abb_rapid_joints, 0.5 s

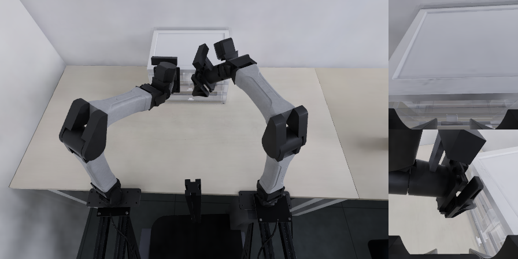R joints 24 105 100 -44 -41 -35, 380 -26 215, 19 80 -57, 97 -25 -3, 48. L joints -32 102 70 1 -28 -14, 449 90 169, 89 -1 -46, -3 -100 -3, 48. Camera -166 -37 876, 48 3 -87, 1 -100 -2
T_ROB_R: MoveAbsJ [23.5,105.0,99.8,-43.9,-41.1,-35.3], vmax, fine, tool0;
T_ROB_R: g_MoveTo 47.6;
T_ROB_L: MoveAbsJ [-32.5,101.9,69.8,0.8,-27.9,-13.9], vmax, fine, tool0;
T_ROB_L: g_MoveTo 48.5;

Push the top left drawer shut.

T_ROB_R: g_MoveTo 47.5;
T_ROB_L: MoveAbsJ [-32.0,102.3,71.3,1.9,-27.4,-13.5], vmax, fine, tool0;
T_ROB_L: g_MoveTo 48.3;
